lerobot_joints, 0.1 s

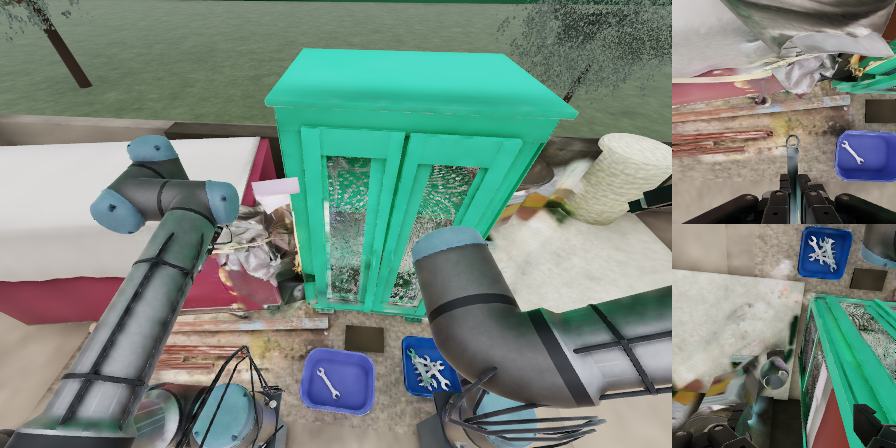R joints 1 -115 75 -52 -61 -89, 267 -529 996, 49 -1 -87, -1 100 -2, 87. L joints 87 -109 105 -85 -90 -178, 359 420 754, -1 0 -100, -8 -100 0, 9. Camera -83 63 1327, 68 0 -73, 0 -100 0
{"right_j1.pos": 0.6, "right_j2.pos": -114.8, "right_j3.pos": 75.4, "right_j4.pos": -51.7, "right_j5.pos": -60.8, "right_j6.pos": -89.4, "right_grip.pos": 100, "left_j1.pos": 87.3, "left_j2.pos": -108.6, "left_j3.pos": 104.9, "left_j4.pos": -85.4, "left_j5.pos": -89.9, "left_j6.pos": -178.2, "left_grip.pos": 11}

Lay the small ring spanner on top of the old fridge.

{"right_j1.pos": 0.6, "right_j2.pos": -114.8, "right_j3.pos": 75.4, "right_j4.pos": -51.7, "right_j5.pos": -60.8, "right_j6.pos": -89.4, "right_grip.pos": 100, "left_j1.pos": 97.2, "left_j2.pos": -96.4, "left_j3.pos": 89.2, "left_j4.pos": -82.0, "left_j5.pos": -89.9, "left_j6.pos": -176.6, "left_grip.pos": 0}
